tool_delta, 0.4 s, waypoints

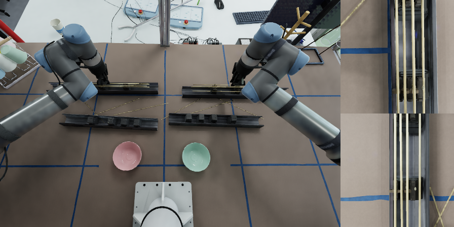R 349 683 447, 0 100 0, 0 0 -100, 19. L -327 713 459, -1 100 0, -1 0 100, 2. Camera 808, 2 93 37, 100 -2 0

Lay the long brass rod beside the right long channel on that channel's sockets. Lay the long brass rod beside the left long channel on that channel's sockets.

R500500500500500500504 L499499502500500500540
